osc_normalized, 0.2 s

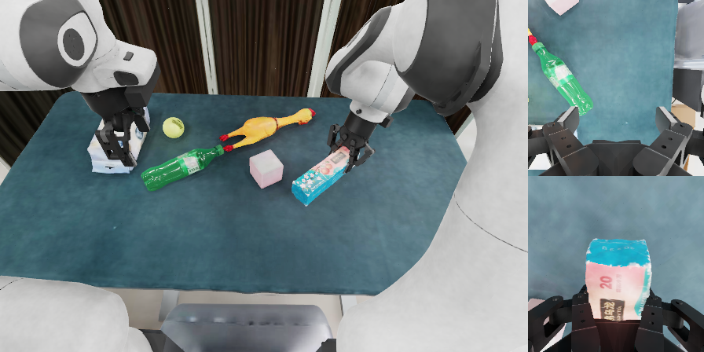R 497 -235 81, -24 25 -94, -73 -69 0, 44. L 337 219 291, 1 -7 -100, -100 0 -1, 85. Camera -69 -33 729, 62 1 -79, 4 -100 2

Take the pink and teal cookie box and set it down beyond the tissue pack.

[-0.062, 0.103, 0.119, 0.004, 0.001, -0.109, 0.93, 0.009, -0.097, -0.055, -0.043, -0.002, 0.011, -1.00]
